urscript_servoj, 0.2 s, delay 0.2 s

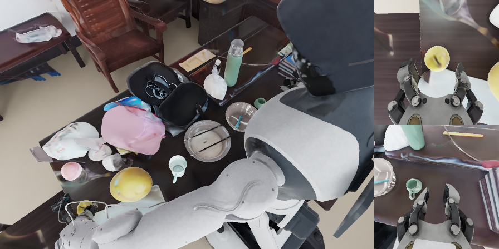R joints -154 -60 135 -114 -47 -29 1, 230 -480 133, 86 14 -50, 17 -99 0, 35. L joints -2 -18 60 -54 -18 -28 4, 380 674 58, 58 0 -82, 0 -100 0, 91. Camera 15 410 982, 38 -33 -87, -65 -76 0
servoj([-2.6804, -1.0539, 2.3557, -1.9887, -0.8179, -0.5068, 0.0193]) # right
rq_move(180) # right
servoj([-0.0312, -0.3133, 1.0546, -0.9425, -0.3060, -0.4813, 0.0763]) # left
rq_move(63) # left

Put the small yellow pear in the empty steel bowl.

rq_move(182) # right
servoj([0.1005, -0.4087, 1.0273, -0.8286, -0.3939, -0.5180, 0.1063]) # left
rq_move(65) # left
